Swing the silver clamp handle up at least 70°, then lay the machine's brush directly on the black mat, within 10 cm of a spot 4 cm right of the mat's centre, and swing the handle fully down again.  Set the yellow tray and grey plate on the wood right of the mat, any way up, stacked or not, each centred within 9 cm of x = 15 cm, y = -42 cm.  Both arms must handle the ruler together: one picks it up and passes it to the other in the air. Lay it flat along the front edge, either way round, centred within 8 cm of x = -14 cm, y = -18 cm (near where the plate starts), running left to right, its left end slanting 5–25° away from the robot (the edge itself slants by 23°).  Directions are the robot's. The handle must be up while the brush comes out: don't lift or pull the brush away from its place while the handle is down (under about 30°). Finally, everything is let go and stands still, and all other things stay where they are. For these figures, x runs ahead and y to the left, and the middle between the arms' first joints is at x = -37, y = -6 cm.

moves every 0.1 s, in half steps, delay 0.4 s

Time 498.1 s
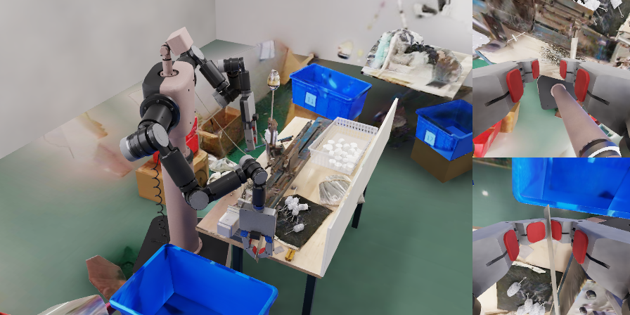C535 R521833553500600499406500534000e465747544 L521785693513598484475487404055e498733744

hold
L500500500500500500505
hold
hold
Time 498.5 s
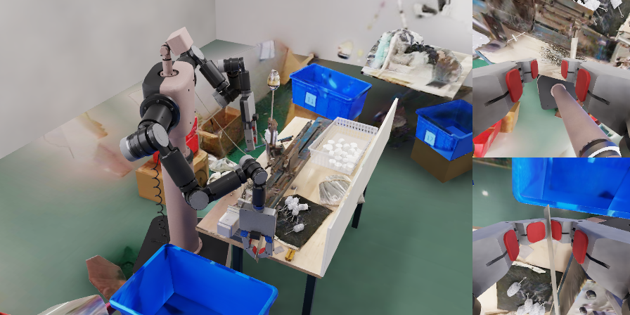C535 R521833553500600499406500534000e465747544 L521785693513598484475487404050e498733744

hold
hold
L500500500500500500506
hold
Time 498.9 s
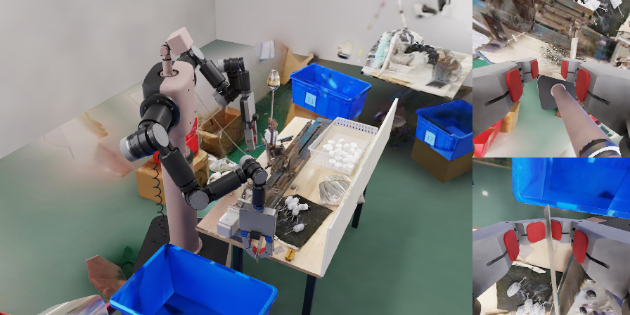C535 R521833553500600499406500534000e465747544 L521785693513598484475487404054e498733744

hold
hold
hold
L500500500500500500506
